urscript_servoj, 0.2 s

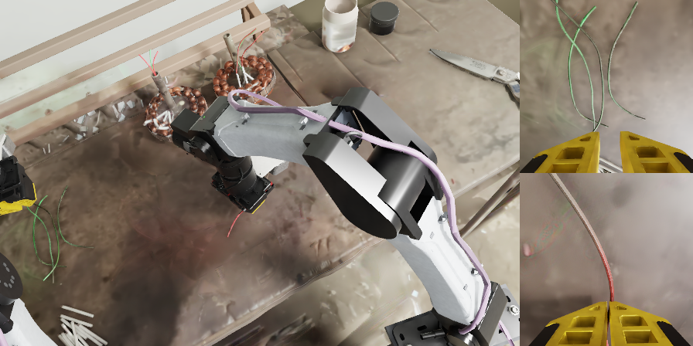R joints 38 128 96 -62 0 97, 320 0 19, -6 -4 -100, -86 -51 7, 1. L joints 17 127 118 -81 0 11, 411 377 118, -1 0 -100, 11 -99 0, 13. Camera 1 3 714, 47 -5 -88, -30 -95 -10
servoj([0.6546, 2.2392, 1.6817, -1.0850, -0.0064, 1.6898]) # right
rq_move(252) # right
servoj([0.2961, 2.2221, 2.0620, -1.4162, -0.0031, 0.1845]) # left
rq_move(219) # left

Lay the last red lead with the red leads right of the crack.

servoj([0.6545, 2.1919, 1.7562, -1.1512, -0.0045, 1.6897]) # right
rq_move(255) # right
servoj([0.2967, 2.2305, 2.0624, -1.4153, -0.0025, 0.1832]) # left
rq_move(216) # left
